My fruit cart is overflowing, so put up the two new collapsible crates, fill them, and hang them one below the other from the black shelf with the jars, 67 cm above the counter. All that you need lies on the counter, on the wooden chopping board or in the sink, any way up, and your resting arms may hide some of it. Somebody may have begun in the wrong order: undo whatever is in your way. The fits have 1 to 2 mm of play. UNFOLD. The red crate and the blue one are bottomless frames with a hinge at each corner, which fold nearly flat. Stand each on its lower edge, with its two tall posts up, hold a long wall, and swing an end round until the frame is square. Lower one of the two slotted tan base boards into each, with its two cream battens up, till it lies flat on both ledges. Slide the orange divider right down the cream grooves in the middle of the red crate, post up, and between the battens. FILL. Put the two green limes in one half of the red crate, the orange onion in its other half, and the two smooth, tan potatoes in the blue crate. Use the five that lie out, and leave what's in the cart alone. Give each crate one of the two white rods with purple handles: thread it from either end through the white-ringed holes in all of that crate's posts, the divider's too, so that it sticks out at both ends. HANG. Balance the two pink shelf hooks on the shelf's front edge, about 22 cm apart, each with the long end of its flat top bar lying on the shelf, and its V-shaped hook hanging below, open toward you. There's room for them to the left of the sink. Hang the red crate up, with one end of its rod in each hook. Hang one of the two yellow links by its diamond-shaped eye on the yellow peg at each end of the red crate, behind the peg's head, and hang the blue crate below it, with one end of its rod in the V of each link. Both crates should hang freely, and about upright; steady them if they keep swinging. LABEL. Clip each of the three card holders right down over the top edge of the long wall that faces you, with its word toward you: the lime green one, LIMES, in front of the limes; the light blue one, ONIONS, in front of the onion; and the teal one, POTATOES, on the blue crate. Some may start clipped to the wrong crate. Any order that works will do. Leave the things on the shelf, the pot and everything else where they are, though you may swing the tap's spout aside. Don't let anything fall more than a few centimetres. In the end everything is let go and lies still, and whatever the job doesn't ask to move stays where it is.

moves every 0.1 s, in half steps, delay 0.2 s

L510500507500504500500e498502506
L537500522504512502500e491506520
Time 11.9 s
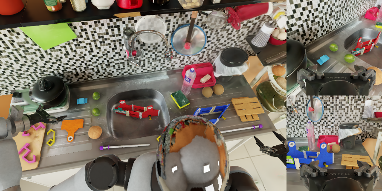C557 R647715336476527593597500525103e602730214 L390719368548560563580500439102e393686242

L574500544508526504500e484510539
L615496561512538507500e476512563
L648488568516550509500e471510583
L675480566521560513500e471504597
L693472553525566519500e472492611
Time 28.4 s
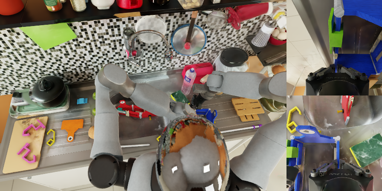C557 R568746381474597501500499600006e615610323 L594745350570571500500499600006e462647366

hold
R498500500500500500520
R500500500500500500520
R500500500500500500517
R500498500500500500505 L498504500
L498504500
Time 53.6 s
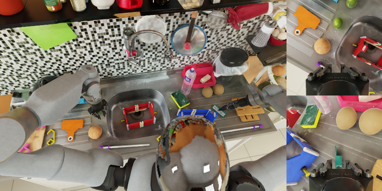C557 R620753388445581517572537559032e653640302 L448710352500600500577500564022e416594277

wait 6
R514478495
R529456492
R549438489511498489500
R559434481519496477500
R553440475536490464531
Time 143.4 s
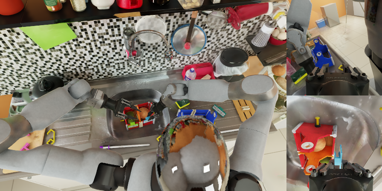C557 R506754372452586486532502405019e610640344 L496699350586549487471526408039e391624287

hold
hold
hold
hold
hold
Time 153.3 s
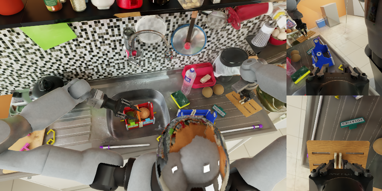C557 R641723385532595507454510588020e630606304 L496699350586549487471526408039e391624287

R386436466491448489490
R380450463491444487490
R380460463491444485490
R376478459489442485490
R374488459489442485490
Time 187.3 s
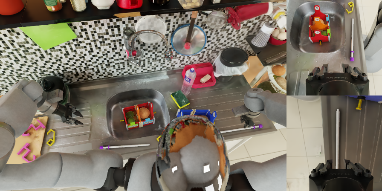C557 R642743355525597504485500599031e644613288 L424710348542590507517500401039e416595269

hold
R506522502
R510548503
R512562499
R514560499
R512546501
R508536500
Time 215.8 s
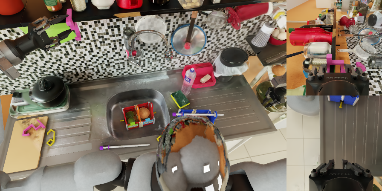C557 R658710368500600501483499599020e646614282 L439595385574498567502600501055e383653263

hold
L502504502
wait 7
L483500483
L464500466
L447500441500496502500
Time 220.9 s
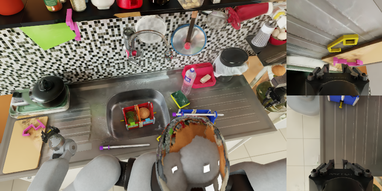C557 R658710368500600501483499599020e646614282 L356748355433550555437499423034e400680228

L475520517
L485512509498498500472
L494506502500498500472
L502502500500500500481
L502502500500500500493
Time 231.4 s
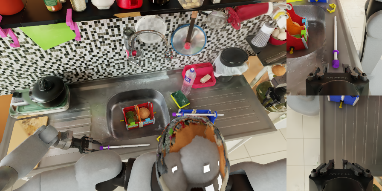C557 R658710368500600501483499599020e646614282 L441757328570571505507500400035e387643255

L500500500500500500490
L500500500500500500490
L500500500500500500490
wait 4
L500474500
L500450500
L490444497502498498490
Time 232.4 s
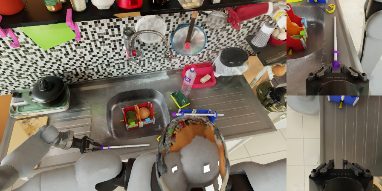C557 R658710368500600501483499599020e646614282 L442756328571571504507500400020e387643255

L478452491502496498490
L442478501502492500490
L411500513502488500490
L393514542500484498490
L394518564500484498490
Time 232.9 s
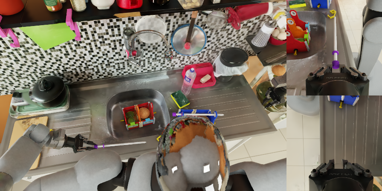C557 R658710368500600501483499599020e646614282 L434747327571570508510500401020e390641250

L403516591500488500490
L408514601500488502490
L418510614502490500490
L420510612502490500490e479538595
L437508595502492502490e487528581
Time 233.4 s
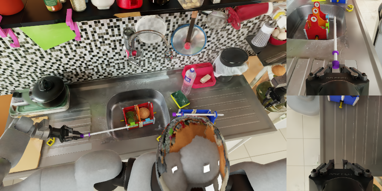C557 R658710368500600501483499599020e646614282 L412750346571569514521499402020e384648263

L448506569500494502490
L472502534
L487500513
L496498502
hold
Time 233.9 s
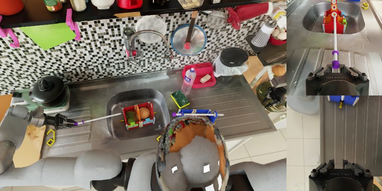C557 R658710368500600501483499599020e646614282 L401752363570569518525499403020e381655278

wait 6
L512496503
L522494505
L532496506
L534498508
L534498508
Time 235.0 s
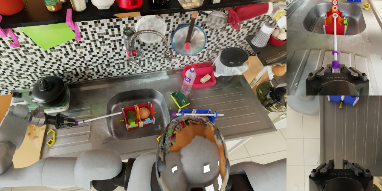C557 R658710368500600501483499599020e646614282 L403751363570569518526499403020e381655278

L534500508
L530500506
L526498505
L516498503
L508500502e502492504
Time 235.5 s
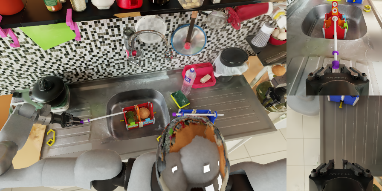C557 R658710368500600501483499599020e646614282 L410751365570569518526499403020e381654277

Le502492504
hold
hold
hold
hold
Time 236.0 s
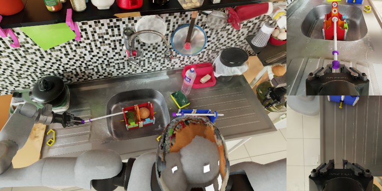C557 R658710368500600501483499599020e646614282 L411751366570569518526500403020e382653278

hold
L520500503
L540500508
L555498511
L561498513
L565498516
L567496516
L567496516
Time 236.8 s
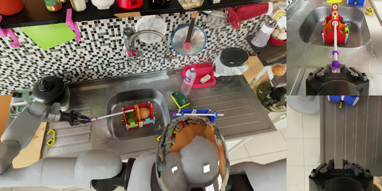C557 R658710368500600501483499599020e646614282 L422751368570569518526499403020e382653278

L567496516
L567498516
L567498516
L540498508
L516496503
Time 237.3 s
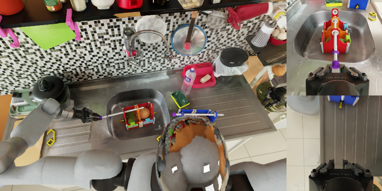C557 R658710368500600501483499599020e646614282 L438751373570569518526499403020e381655280

hold
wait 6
L512498503500498502490
L526498505
L538498508
L539500510
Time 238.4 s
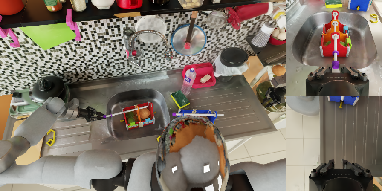C557 R658710368500600501483499599020e646614282 L443751374570569518526499403020e381656281

L545500511
L547500513
L551500513
L551500513
L539500510
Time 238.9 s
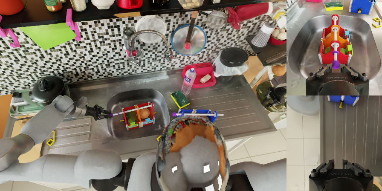C557 R658710368500600501483499599020e646614282 L453751377569570519527500404020e381658284

L528500508
L512500503
L506500502
hold
hold
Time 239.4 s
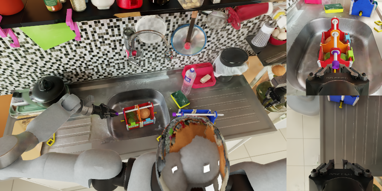C557 R658710368500600501483499599020e646614282 L460751379569570519526500404020e381660287

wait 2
L502502500500500502517
L500500500500500502517
L500500500500500500514
L496502500
L496502500
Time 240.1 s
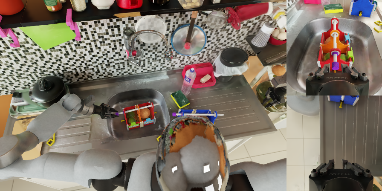C557 R658710368500600501483499599020e646614282 L461751379569570519526500403034e381660287

L496502500
L496502500
L482486495
L467470490
L460454494500498502500
L466448496500500504500
L514446509497500518500
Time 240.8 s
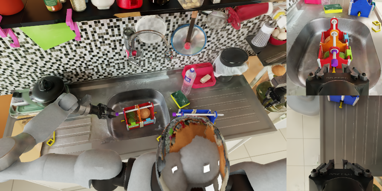C557 R658710368500600501483499599020e646614282 L457747377569570518526499404035e381659285

L557448519494500532500
L605452522492506536491
L607466524494512532491
L573478516501512514493
L524490507
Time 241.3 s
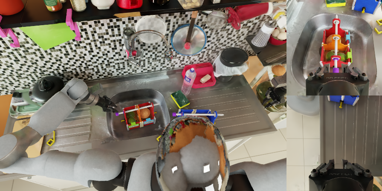C557 R658710368500600501483499599020e646614282 L465737380550586513527498404031e381663291

Le500488502
Le500490502
hold
hold
hold
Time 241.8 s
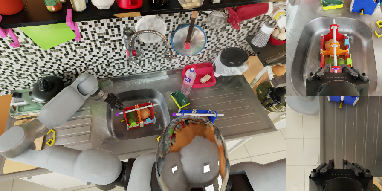C557 R658710368500600501483499599020e646614282 L471735382547587512524500403027e383666300

hold
hold
hold
hold
hold
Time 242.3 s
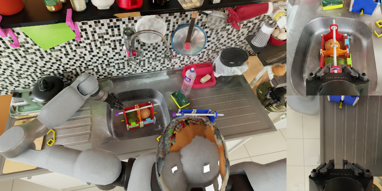C557 R658710368500600501483499599020e646614282 L471735382547587512524500403027e383666300

L500500498e500500500
L496500498498498498500e498500496
L492502498e499500490
L486502499498494498500e497498484
L482504499498492496500e495496476
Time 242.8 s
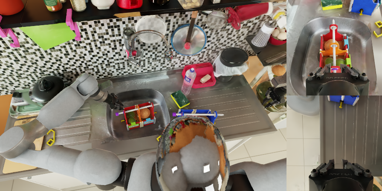C557 R658710368500600501483499599020e646614282 L471735381548587511524499403027e383666299

L476504499500490496500e494492470
L470506496498490496500e494488468
L468504494498490498500e496480468
L464502498500488500500e496470470
L462498500500488500500e498460470
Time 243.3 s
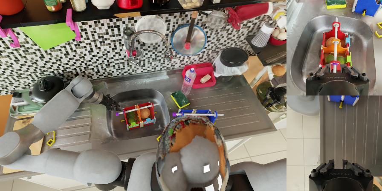C557 R658710368500600501483499599020e646614282 L465736380550585514531497405027e382664293

L464496498500492502500e499456476
L464494502502492504500e503452482
L468492504502494506500e505446488
L476492505502498506500e508444498
L488492507502500506500e512442509
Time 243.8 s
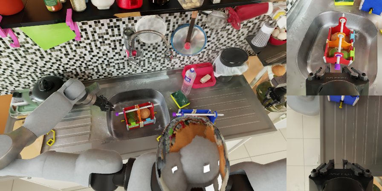C557 R658710368500600501483499599020e646614282 L457735380548586519539498408027e382654287

L493492510502500508500e515442517
L505494510502504508500e517444527
L520496507500508506500e520448535
L530500506500510506500e522454541
L536504506500510504500e521460545
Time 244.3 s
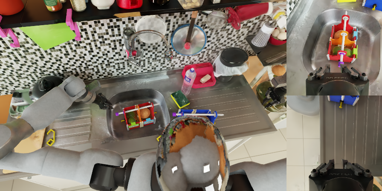C557 R658710368500600501483499599020e646614282 L455733382543588519538502408027e385640291

L544506502498512502500e523466547
L548508501498512502500e521474549
L548508501498510502500e520482545
L546510499498510500500e518488541
L540510496498508498500e516490533
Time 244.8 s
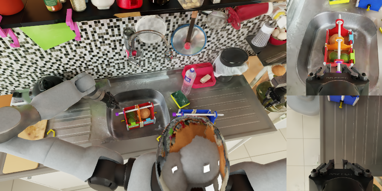C557 R658710368500600501483499599020e646614282 L466734383542589514529502404027e390630301

L528508498498506498500e511494525
L516504497e507498514
L508500500e504500506
hold
hold
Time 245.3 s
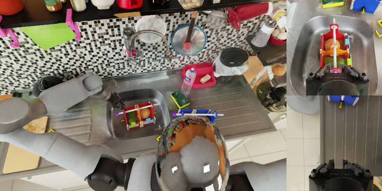C557 R658710368500600501483499599020e646614282 L473736382544589511524500403027e394628309

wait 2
L530510508495498516500
L559520515490498532500
L571520516490502535500e640408620
L563520518492500532500e648418602
L529512514497500518500
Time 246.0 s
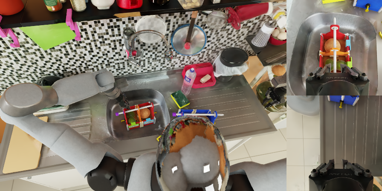C557 R658710368500600501483499599020e646614282 L481738384531595507526499403027e404621320

L508504508
L496502504
hold
hold
hold
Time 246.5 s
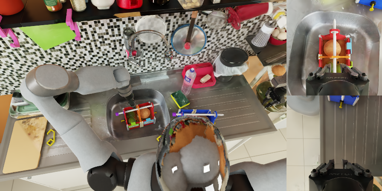C557 R658710368500600501483499599020e646614282 L487740386521598505526499403027e422612332

L502528504
L506556504500496500500
L512564501e548502541
L514554503e562490538
L502530504500502502473
L498512502500500502473
L502498504502500500483
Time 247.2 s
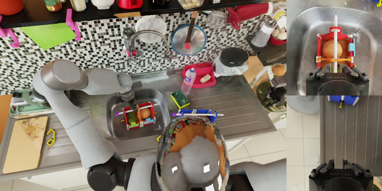C557 R658710368500600501483499599020e646614282 L489752386521598505527499404022e428613339

L502498500500500500492
L502498500500500500492
L502498500500500500492
L502486502
L502474502
L502456502e525456475
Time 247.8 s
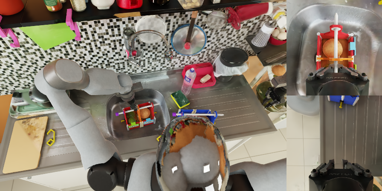C557 R658710368500600501483499599020e646614282 L489753386520598505527499404010e430612339

L502444504e536444468
L502436506
L500436504
L502460504e517470475
L502484504e519482489
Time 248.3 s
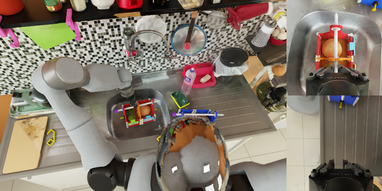C557 R658710368500600501483499599020e646614282 L489742386520598504527498404010e434604334

hold
L500496504
L502496504
L502496504
L502496504
L502496502
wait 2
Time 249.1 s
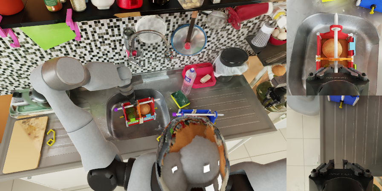C557 R658710368500600501483499599020e646614282 L489738386520598505527499404010e435600330

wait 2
L490468499504500500492
L478436497508502502492
L462410494516502505492e501442408
L453406487520502505491e506438388
L445404487522502507491
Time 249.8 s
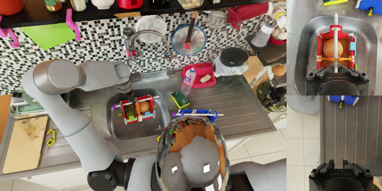C557 R658710368500600501483499599020e646614282 L486729387520598509527503404010e434596322

L443406485524502509491
L443406485526502507491
L441408485526502507491e498480366
L439410487528502508491e504490366
L437408488530500510491
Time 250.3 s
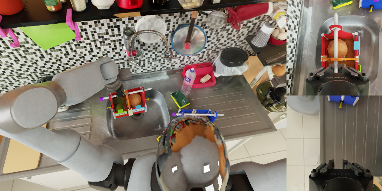C557 R658710368500600501483499599020e646614282 L473704384515595529524525406010e431587291

L437408488528500508492
L436408490528502508492
L434406492530502506491
L436406490530502506492
L434406490528500506491
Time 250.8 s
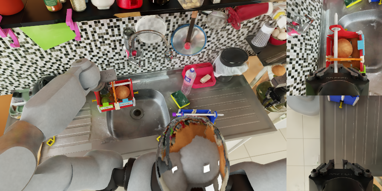C557 R658710368500600501483499599020e646614282 L457680381510585551519549415010e429590259

L432406490528500508491
L430402494528500506491
L430398494528500506491
L430396494526500505491
L428396494524498503492
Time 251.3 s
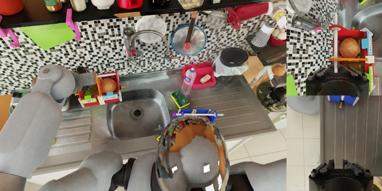C557 R658710368500600501483499599020e646614282 L442658378508572569514568428010e427601236

L428394494524498503492e486540467
L426394494524498503491e483538475
L430394494520500503492
L428394492518498503492
L428390492516498501491
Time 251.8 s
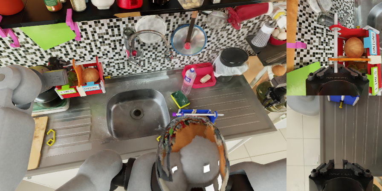C557 R658710368500600501483499599020e646614282 L426634375507558581510580441010e425611227

L428390492514498501491
L438406495512498501491
L450420497508498500491
L474454501
L488476503
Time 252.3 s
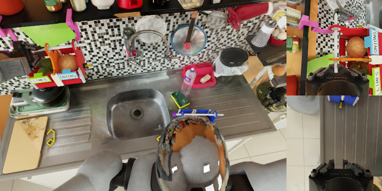C557 R658710368500600501483499599020e646614282 L411612373506551586509585449010e422612227

L500492502
L500492502
L500492502
L500492502
L498492502
L498494502
L498496500
